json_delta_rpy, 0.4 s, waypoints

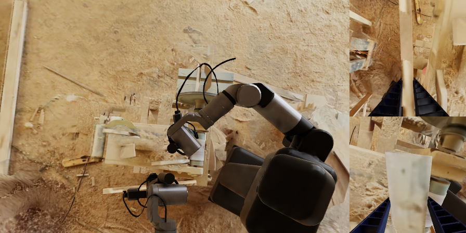R 397 -47 46, 6 -14 -99, -77 -64 4, 64. L 427 217 104, 28 19 -94, 54 -84 -1, 20. Camera 397 48 1172, 7 -15 -99, -89 -46 0

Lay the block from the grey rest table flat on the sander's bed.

{"right": {"position": {"x": -1.7, "y": 16.7, "z": -26.2}, "rotation": {"roll": 0.2, "pitch": -2.8, "yaw": -4.4}, "grip": 0.22}, "left": {"position": {"x": 0.0, "y": -0.1, "z": 0.0}, "rotation": {"roll": -0.1, "pitch": 0.0, "yaw": -0.1}, "grip": 0.00}}
